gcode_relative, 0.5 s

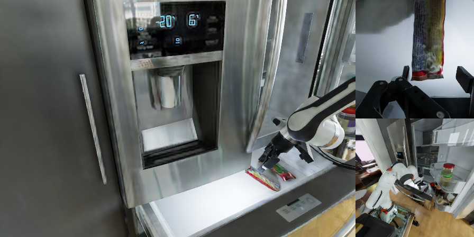R 592 -213 -84, 44 23 -87, -44 90 2, 73. Camera 258 554 501, 66 -62 -43, -69 -72 -3

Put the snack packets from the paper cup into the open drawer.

G91 G1 X0.2 Y0.4 Z0.6 A0.0 B0.4 C0.0 S87.7
